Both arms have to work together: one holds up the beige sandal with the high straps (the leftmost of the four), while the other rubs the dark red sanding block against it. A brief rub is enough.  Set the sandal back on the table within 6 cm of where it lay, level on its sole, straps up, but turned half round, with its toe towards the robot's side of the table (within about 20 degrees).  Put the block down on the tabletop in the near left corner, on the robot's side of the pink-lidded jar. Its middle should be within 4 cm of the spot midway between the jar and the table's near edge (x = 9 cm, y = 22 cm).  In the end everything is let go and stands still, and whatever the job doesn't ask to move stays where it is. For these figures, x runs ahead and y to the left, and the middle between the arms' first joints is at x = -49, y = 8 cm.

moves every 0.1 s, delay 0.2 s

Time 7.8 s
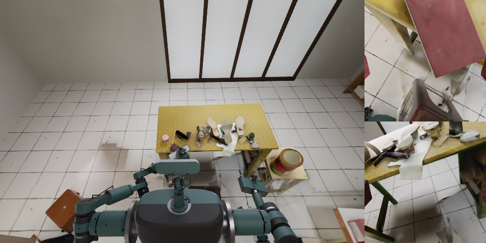C551 R595772360501537593594530487086e585761221 L480793407482589543586492551086e429745340

L502487504505491502500e514480502
L504490502504495501500e508488501
L504494501e504494500
L504496501
L504497501
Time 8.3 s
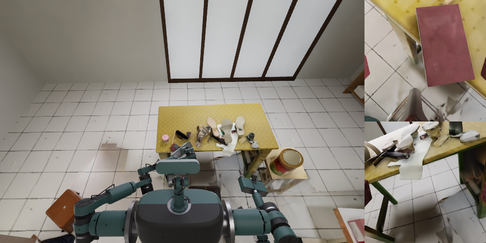C551 R595772360501537593594530487086e585761221 L479788408468584545575493566086e437735342

L504497500
L503497500
L504498500
L504498500
L504497501
L504497501
L504497500
L504497500
L504498500
L504498500
L504497501
L505499506500503499500
L506502511500505499500
L506502512501504499500
L505503510501504499500e507504493
L505504508500504499500e507507491
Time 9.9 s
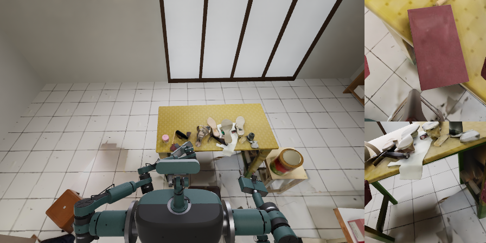C551 R595772360501537593594530487086e585761221 L480789411470584546577493564086e437734342

L506506505500503499500
L505503506501503499500
L504503505
L504504504e507504492
L504503503e509505490
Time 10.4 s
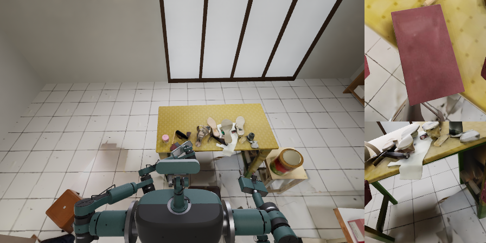C551 R595772360501537593594530487086e585761221 L481792415473584547580492560086e439735340

L504503502501501499500
L504502503
L504502503500502500500
L504500502
L503499502e505503494
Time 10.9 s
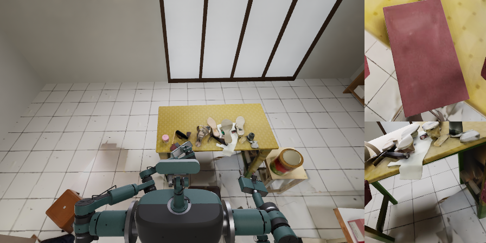C551 R595772360501537593594530487086e585761221 L480796416473584547581493559086e441737338

L504500502e505503493
L505501501
L504500502
L503500502
L504500502
